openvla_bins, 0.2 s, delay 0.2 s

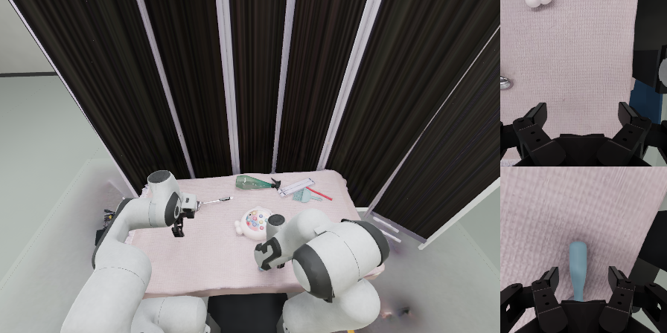R 129 472 1064, 7 78 62, 38 56 -74, 60. L -289 257 916, 1 69 72, 6 72 -69, 85. Camera 1159, -1 -69 -72

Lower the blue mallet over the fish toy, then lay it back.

128 133 134 128 128 128 167 128 128 128 128 128 128 255
